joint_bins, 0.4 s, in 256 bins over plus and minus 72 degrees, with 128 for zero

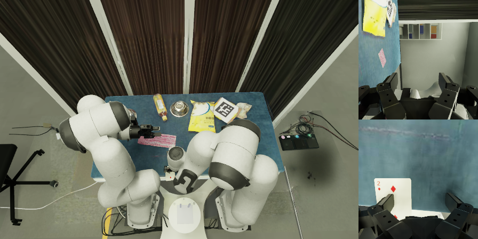R joints 64 12 -1 -163 0 175 9, 161 66 5, 1 0 -100, 17 -99 0, 85. L joints 19 16 10 -149 -65 81 32, 332 173 188, 5 -100 0, 0 0 100, 68. Camera -133 39 1189, 48 2 -88, 3 -100 0

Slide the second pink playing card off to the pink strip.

129 120 128 127 127 121 129 251 128 128 128 128 128 128 128 204
